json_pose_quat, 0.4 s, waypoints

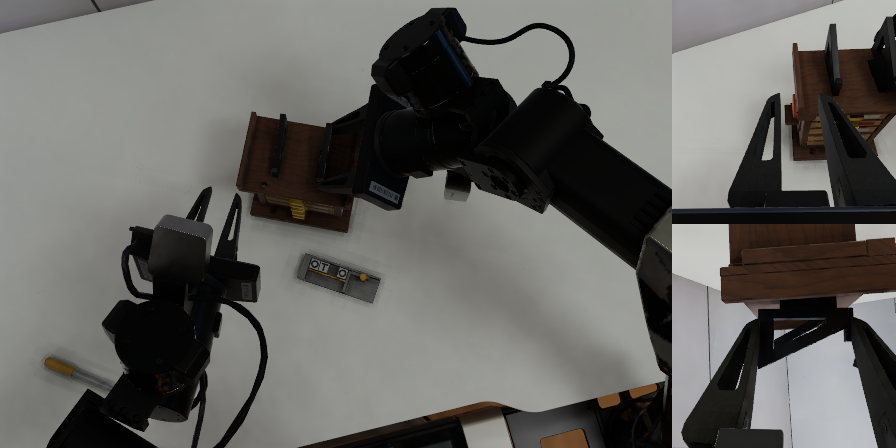R 361 -26 157, 24 64 -73, -91 41 6, 55. L 334 88 181, 86 -41 -32, -43 -90 -1, 26. Camera 160 20 839, 19 -5 -98, -24 -97 0
{"right": {"position": [0.361, -0.026, 0.157], "rotation": [0.291, -0.496, 0.788, 0.221], "gripper": 0.055}, "left": {"position": [0.334, 0.088, 0.181], "rotation": [0.124, 0.790, -0.183, 0.572], "gripper": 0.026}}

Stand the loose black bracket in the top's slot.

{"right": {"position": [0.363, -0.027, 0.153], "rotation": [0.287, -0.501, 0.789, 0.207], "gripper": 0.014}, "left": {"rotation": [0.123, 0.790, -0.184, 0.571]}}
